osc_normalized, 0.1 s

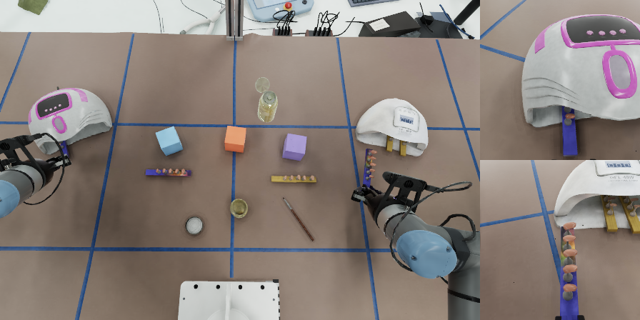R 366 -392 75, 58 -14 -80, -24 -97 0, 17. L 450 516 63, 56 22 -80, 37 -93 0, 35. Camera 187 -15 796, 35 -2 -94, 0 -100 2

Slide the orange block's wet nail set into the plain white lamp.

[0.012, -0.006, -0.012, 0.000, 0.000, 0.000, 1.00, 0.000, 0.000, 0.000, 0.000, 0.000, 0.000, 0.22]
